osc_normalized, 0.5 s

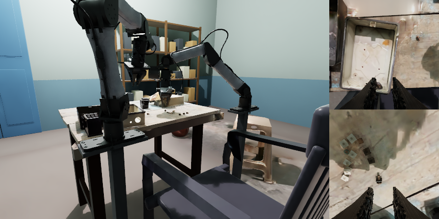R 280 -12 51, 2 3 -100, 53 85 3, 26. L 203 215 185, 36 -1 -93, -6 -100 -1, 22. Camera -519 575 245, 78 -58 -23, -59 -81 0

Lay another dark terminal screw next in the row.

[0.018, 0.001, -0.081, -0.003, -0.003, 0.050, 0.43, 0.000, 0.000, 0.000, 0.000, 0.000, 0.000, 0.56]
